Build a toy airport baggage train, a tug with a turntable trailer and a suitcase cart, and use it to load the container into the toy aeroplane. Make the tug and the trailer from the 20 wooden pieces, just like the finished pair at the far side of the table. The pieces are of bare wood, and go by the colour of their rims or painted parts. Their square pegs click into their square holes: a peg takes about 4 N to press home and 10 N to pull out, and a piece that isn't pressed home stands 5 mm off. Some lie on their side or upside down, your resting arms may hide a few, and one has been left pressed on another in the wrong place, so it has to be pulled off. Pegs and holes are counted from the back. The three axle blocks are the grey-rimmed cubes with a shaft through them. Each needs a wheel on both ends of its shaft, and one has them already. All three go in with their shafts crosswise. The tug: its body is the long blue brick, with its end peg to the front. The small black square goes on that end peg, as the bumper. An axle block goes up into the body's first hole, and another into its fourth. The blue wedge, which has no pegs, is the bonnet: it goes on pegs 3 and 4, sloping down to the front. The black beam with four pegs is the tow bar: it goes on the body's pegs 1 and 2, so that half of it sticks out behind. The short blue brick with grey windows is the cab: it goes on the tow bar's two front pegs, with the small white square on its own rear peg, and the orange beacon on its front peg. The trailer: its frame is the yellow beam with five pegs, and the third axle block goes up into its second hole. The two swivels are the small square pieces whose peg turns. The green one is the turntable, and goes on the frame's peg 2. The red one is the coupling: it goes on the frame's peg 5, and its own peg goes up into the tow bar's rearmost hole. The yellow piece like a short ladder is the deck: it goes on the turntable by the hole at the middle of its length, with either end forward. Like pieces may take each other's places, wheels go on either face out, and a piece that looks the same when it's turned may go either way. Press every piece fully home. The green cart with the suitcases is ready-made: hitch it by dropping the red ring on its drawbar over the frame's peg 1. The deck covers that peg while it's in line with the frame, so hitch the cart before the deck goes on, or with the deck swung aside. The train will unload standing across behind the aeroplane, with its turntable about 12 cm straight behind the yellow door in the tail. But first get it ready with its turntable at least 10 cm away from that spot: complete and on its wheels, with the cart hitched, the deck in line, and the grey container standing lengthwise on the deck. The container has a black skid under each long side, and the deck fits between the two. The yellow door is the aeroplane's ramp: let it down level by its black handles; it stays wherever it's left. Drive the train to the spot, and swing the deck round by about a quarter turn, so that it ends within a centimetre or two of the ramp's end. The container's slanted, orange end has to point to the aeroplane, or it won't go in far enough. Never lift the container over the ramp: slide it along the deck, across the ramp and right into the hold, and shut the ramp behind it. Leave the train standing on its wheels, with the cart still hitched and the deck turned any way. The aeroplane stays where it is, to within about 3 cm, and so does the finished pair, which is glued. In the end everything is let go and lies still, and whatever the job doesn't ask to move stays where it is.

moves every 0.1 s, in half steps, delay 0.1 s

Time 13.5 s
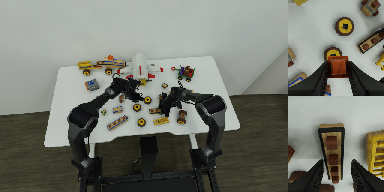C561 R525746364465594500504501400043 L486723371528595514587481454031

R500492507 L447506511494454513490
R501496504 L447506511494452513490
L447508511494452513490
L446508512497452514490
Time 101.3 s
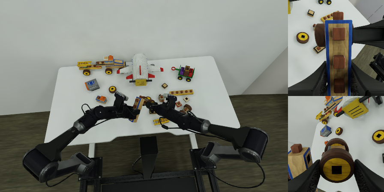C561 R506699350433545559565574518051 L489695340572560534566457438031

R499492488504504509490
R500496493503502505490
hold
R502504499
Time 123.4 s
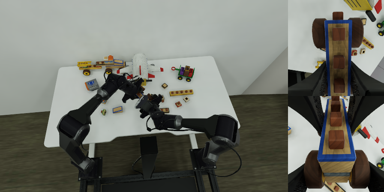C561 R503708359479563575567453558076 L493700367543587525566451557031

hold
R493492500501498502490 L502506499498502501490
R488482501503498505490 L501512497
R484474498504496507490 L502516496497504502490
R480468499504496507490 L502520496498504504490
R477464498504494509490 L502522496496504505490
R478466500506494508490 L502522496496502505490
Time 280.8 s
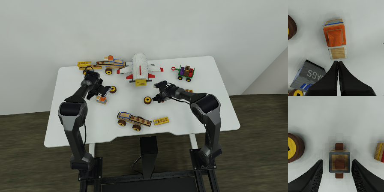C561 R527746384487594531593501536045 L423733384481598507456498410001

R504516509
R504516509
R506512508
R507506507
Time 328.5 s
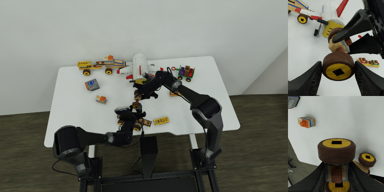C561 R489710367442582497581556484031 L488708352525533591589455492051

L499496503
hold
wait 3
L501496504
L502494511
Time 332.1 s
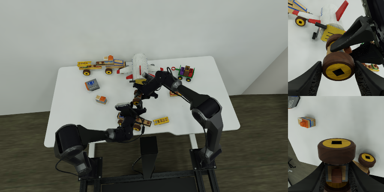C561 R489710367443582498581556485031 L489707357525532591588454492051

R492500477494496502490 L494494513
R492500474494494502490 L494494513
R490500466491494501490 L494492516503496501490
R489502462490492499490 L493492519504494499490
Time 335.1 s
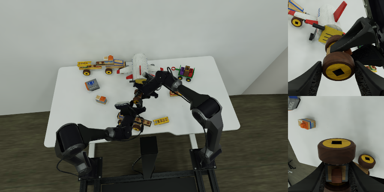C561 R490710368443582499581556485032 L489708359528530591587452489051

R500496493500500500511 L495496496
R499496496 L495496496
R499500496 L495496496
L496494498
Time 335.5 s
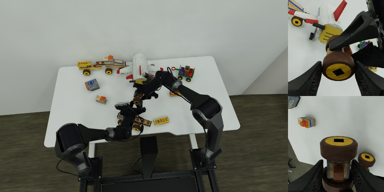C561 R489710367443582498581556485043 L489708358528530591587453488051

R518478498 L497492499
R535454498 L498492501
R550450515494512499500 L499494498
R563454540492524498500 L500496500
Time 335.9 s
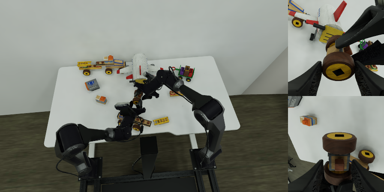C561 R492705366443582497581556485043 L488708358528529591588453488051

R569478560489534495506
R572500565488538493506
R561510553488532493500
R560520551486532493500
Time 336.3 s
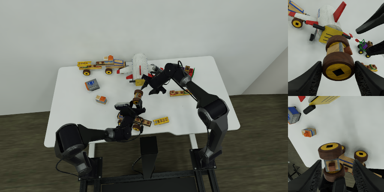C561 R502701374444583502578553468048 L488707358528529591588453488051

R564528553485532491500
R560528547486528493500
R564532546486530493500
R569534546484534494500
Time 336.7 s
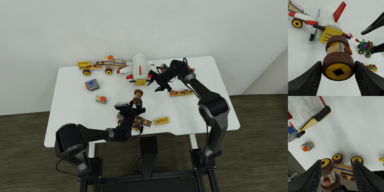C561 R511704381448585505573548451048 L488707358528529591588453488051

R561532541486530493500
R565536541485530491500
R570540540483532492500
R566536535486530493500
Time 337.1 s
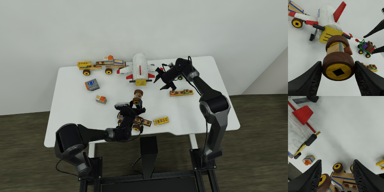C561 R520709387451587507565541436048 L488707358528529591588453488051

R571538535484532494500
R574542532484532494500
R566540528484530494500
R570544526483530492500
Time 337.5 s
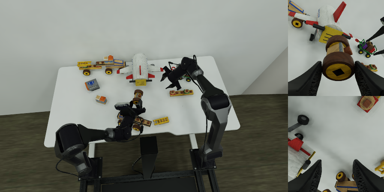C561 R531714392455589508553534422048 L488707358528529591588453488051

R576546524481532493500
R569542521484530494500
R573544519482530495500
R574548518482532495500
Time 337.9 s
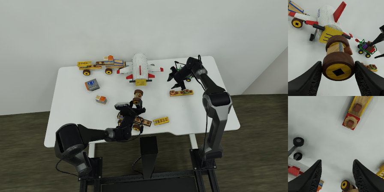C561 R541720396459591507540525412048 L488707358528529591588453488051

R569546517484530494500
R568550512482530495500
R563552509482528495500
R560550508485526496500
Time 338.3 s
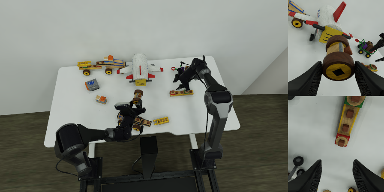C561 R551727398462592505527516405048 L488707358528529591588453488051

R549540506488520496500
R537538502488516496500
R528538498489512498500
R523538499491510497500
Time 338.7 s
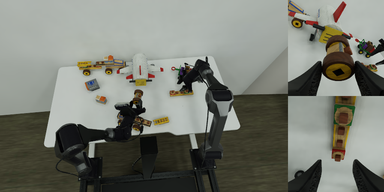C561 R557732398463593502517509402048 L488707358528529591588453488051

R522534500493510497500
R521532498493510497500
R521532498493508497500
R521532498493508497500
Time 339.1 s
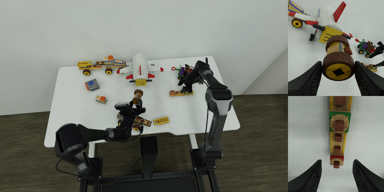C561 R559736398464593501514506401048 L488707358528529591588453488051

R519532497492508498500
R518528498493508497500
R515522497494506499500
R513516498
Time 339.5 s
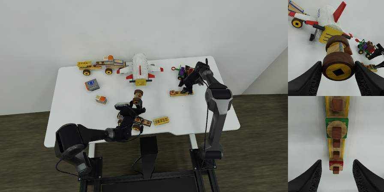C561 R560738397464593499511503401048 L488707358528529591588453488051

R513516498
R512514499
R512514499
R509512499
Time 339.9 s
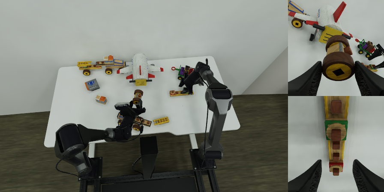C561 R560739397464593499510503401048 L488707358528529591588453488051

R506508498
R504504499
hold
hold
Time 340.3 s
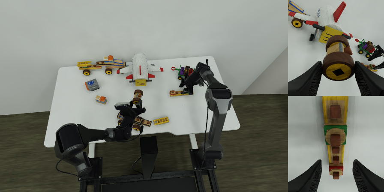C561 R561740397464593499509502400048 L488707358528529591588453488051

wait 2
R495516503
R492528503
R491536504
R489526502
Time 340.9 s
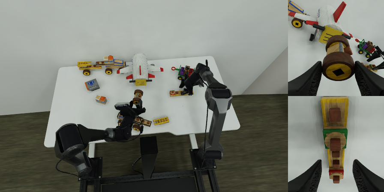C561 R562743398465594498509502400048 L488707358528529591588453488051

R486520500
R484516498
R483518499
R480518499
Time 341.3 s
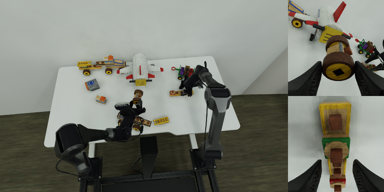C561 R562747398466594499507501400048 L488707358528529591588453488051

R480516499
R480516499
R480512499
R483506499
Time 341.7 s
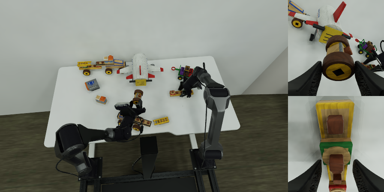C561 R561750398466594499508502400048 L488707358528529591588453488051

R484502498
R484498498
R487498499
R487498499501496502460
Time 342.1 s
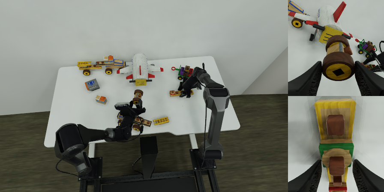C561 R561751398466594499508502400048 L488707358528529591588453488051

R487498499501496502460
R493500500501498502467
R496498501500500500470
R497500499500500500470
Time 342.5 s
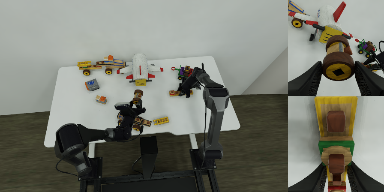C561 R559751398465594499509502400031 L488707358528529591588453488051

R497500499500500500470
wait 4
R505470504500502500490
R509440506503504501490
R510440508
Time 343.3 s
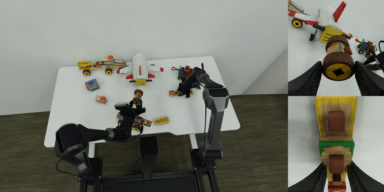C561 R559750398465594498509502400031 L488707358528529591588453488051

R512422518507508500490
R517414522508512502490
R521404524509516503490
R522426519508512502490
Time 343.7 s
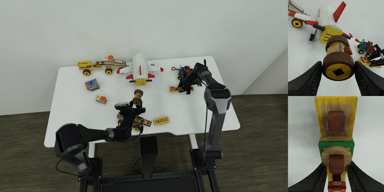C561 R559739400464593502505504400031 L488707358528529591588453488051

R513426508507516507490 L504488499501498494490
R503418498507518514490 L508476502504496488490
R498406494508522519490 L511466502506494484490
R488406482507522524490 L535476498512496482490
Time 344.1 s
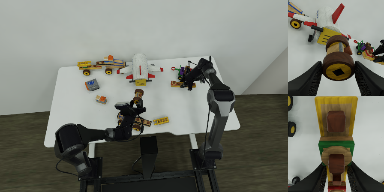C561 R559728401460591510497509400031 L489705358529527592586451487051

R477412472504522528490 L557488496518500483490
R476430471503520527490 L559500495518502488490
R470442469505516526490 L564514513514506500490
R467450469508512526490 L564522532511506509490
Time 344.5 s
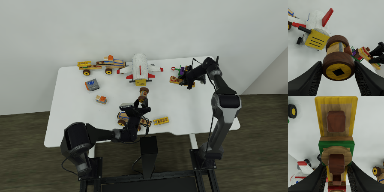C561 R554714396447583517484509402031 L499704359531516594581445482051

R463452469510512527490 L566528545508508516490
R475462483510508519490 L545524535507506514490
R466466484510508519490 L545530535507508517490
R452468479510506522490 L553540540506512520490
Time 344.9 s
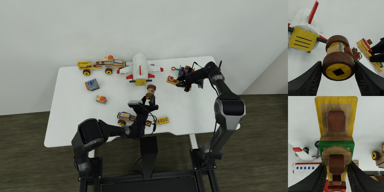C561 R549710391439576522477509403031 L507706365533513593583449478051

R440468470510506527490 L563546545505514523490
R452472479509504521490 L547538531503512519490
R451466484504504521490 L542528527503510515490
R450460485501502523490 L539520527503510512490
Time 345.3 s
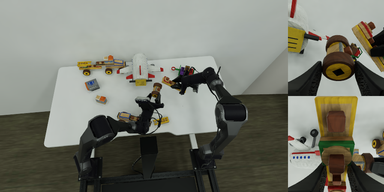C561 R540706387431567526472509404031 L515711371538513592586457471051

R448460484499502524490 L541518526502510511490
R453462483500502522490 L536518522502508511490
R460468490502500518490 L522516512501506509490
R467472498506500513490 L511516505500504507490
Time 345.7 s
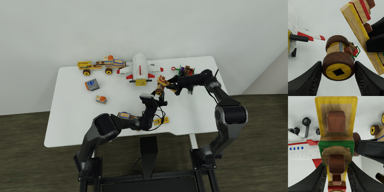C561 R532702384424559526470504405031 L521712375541513590586461466051

R475476502508500509490 L504514499
R481480503509500506490 L503512501
R483480504509500506490 L503512501
R483480504509500506490 L502512499
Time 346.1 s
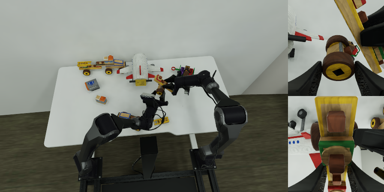C561 R528700384421555527470504405031 L522713376542513590586462465051

R483480504507498507490 L500510500
R483480504506498506490 L500506500
R491484504505500504490 L500504500
R495486503
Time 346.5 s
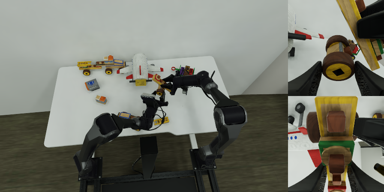C561 R525699384419552528470505405031 L522714376542514589586463465051

R499488506
R501490504
R499490503
R499490503
R501490502
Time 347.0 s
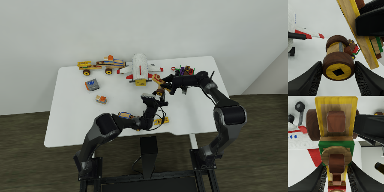C561 R525699384419551529470505405031 L522714376542514589586463465051

R501490502
R501492502
R501494502
R498496501
